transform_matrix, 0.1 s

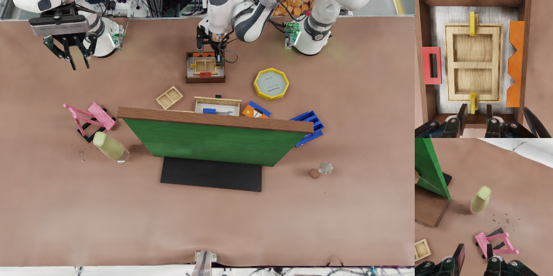R 415 -360 430, 37 -8 -93, 30 -93 20, 31. L 131 67 65, -1 1 -100, -100 -1 1, 26. Camera 870 30 1042, -34 -1 -94, 0 100 -2
right matrix: 0.882 0.299 0.365 0.415 0.350 -0.933 -0.084 -0.360 0.316 0.202 -0.927 0.430; gripper: 0.031
left matrix: 0.012 -1.000 -0.013 0.131 -1.000 -0.012 0.008 0.067 -0.008 0.013 -1.000 0.065; gripper: 0.026

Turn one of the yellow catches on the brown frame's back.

left matrix: 0.012 -1.000 0.000 0.137 -1.000 -0.012 0.005 0.060 -0.005 0.000 -1.000 0.054
